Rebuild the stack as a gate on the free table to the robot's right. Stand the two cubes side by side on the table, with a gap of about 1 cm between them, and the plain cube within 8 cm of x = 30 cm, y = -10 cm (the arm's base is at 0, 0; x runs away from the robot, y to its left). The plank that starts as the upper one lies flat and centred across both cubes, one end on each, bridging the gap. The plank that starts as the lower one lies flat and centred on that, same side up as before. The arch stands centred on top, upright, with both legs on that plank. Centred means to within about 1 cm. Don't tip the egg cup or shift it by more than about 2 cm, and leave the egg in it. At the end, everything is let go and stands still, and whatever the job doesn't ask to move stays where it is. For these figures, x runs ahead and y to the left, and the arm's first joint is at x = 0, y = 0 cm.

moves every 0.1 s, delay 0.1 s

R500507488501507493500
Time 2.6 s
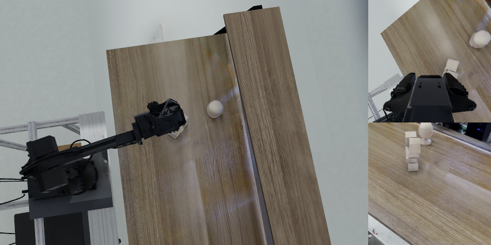C579 R490715300488593534410475537051

R500514477503515486500
R497519467505525479500
R498520462506532474500
R500525477504523481500
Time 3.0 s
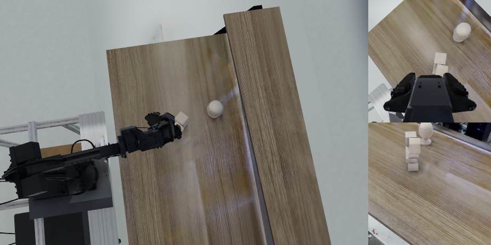C579 R491722291517591537417493555051

R503528494502511490500
R504523504501505497500
R502518505
R501509505
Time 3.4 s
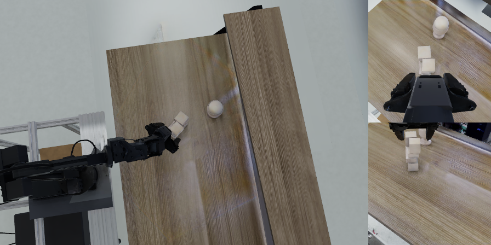C579 R493730287536586535427503568051

R499505503
R499502502
R499502502
R499502502
R499502501
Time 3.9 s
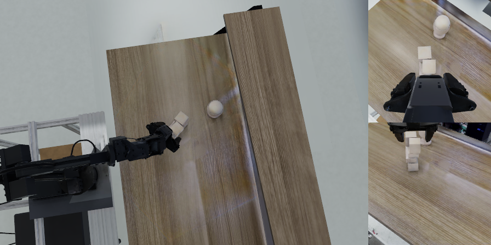C579 R493731288536587535427503568051

hold
hold
hold
hold
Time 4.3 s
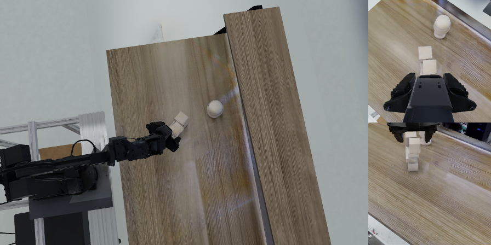C579 R493731288536586535427503568051

R505512505
R511524509
R508528509500499501500
R506523507
R503513504
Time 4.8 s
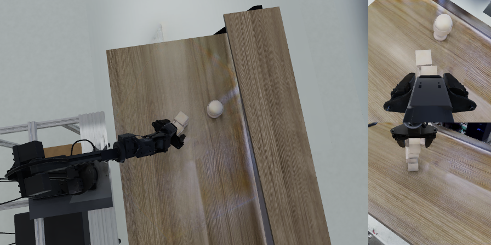C579 R496738291537586536428502569051

R502507502
R501502501500500500470
R501500501501500500470
R502496500501500499481
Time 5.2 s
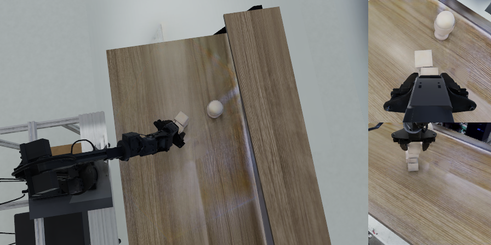C579 R497741292536586536427501569034

R503494499500500499492
R503491499500500499492
R502489498500500499492
R505487486
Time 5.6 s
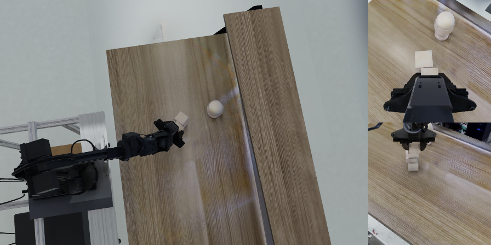C579 R497741292536586537428500570029

R509484475500501498490
R516495452501508498490
R519509436500513500490
R522517426500518501490
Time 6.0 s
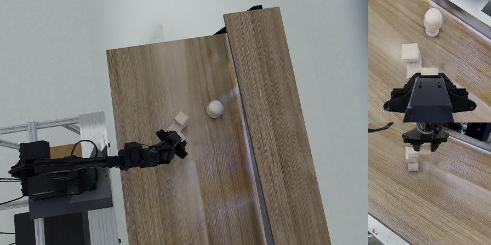C579 R499739284537586536428502569029

R523520424500520500490
R521521429500518500490
R518522434500515500490
R513523450500511500490
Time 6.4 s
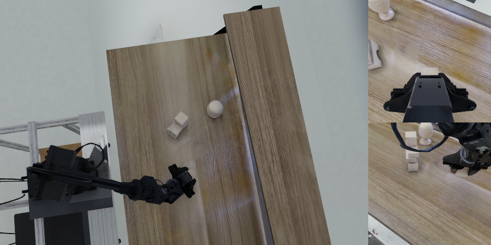C579 R507748256543586528445501583029

R509522462499508500490
R502519480500504501490
R498516491
R499507496
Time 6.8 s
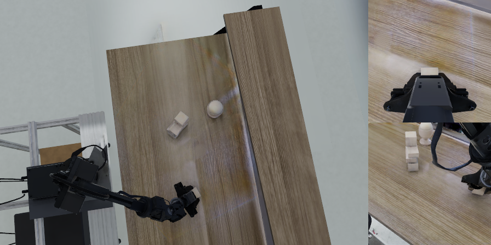C579 R510756245545586525452500588029

R500502496
R502499496
R502499496
R501499495
R500500495
R500500497
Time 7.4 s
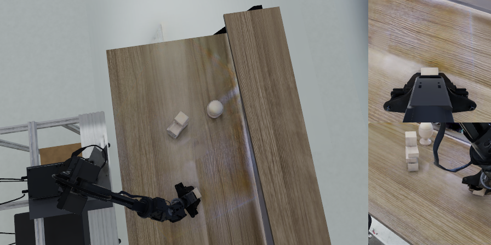C579 R510757245546586525452501588029

R500499497
R500500498
hold
R500499500500500500522
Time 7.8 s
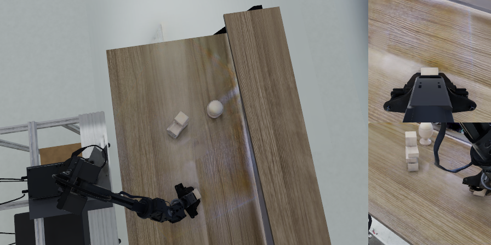C579 R510757245546586524452501588029

R500498500500500500522
R494487500500499500516
R488476500
R483460510500495499500
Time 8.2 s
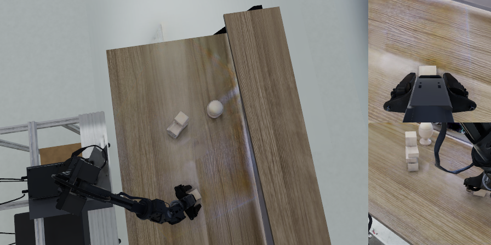C579 R510755243546586523454501589050

R478451523501491499500
R480454540500488498500
R483460551499486498500
R486466564499482498500
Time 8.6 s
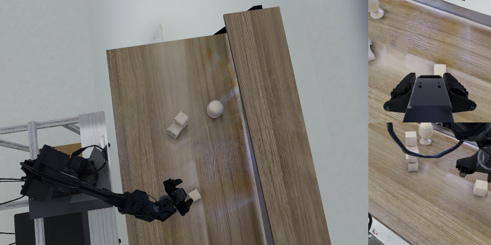C579 R502739250544586527448501585050

R490469567499482497500
R492475569500482498500
R492479570500482498500
R493488566500485499500
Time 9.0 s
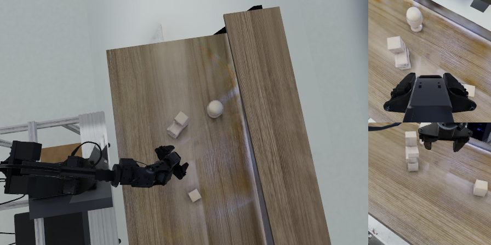C579 R498731274539586534433500575050

R495493561500487499500
R498504545500491500500
R502512531501494500500
R501515518500496501500
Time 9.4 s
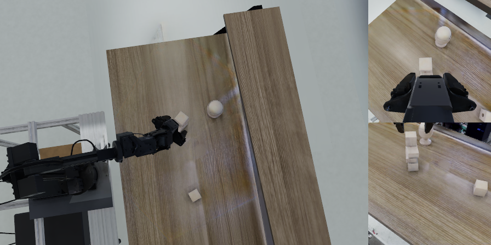C579 R497729293534585539425500566050

R500513511499496501500
R498506507
R498502505
R498499505
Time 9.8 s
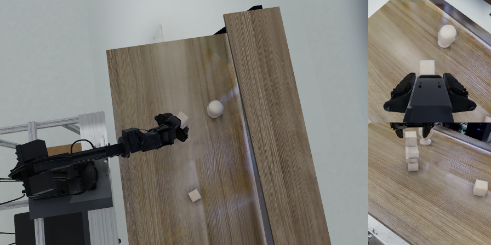C579 R498734295533586538423501564050

R498499504
R498499504
R498499504
R498499503
R499499502
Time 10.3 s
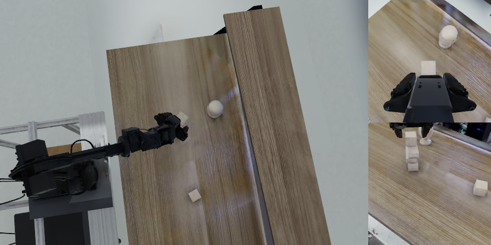C579 R498734295533586538423501563050

R499499502
hold
hold
hold
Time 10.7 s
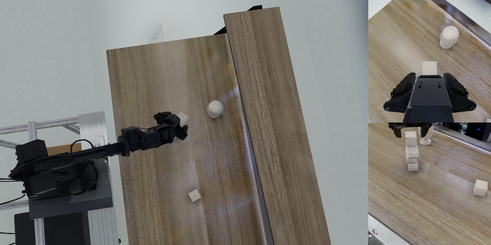C579 R498734296532586539422501563050

hold
R505509505
R509519509500501499500
R509521510
R507517509
R505510506
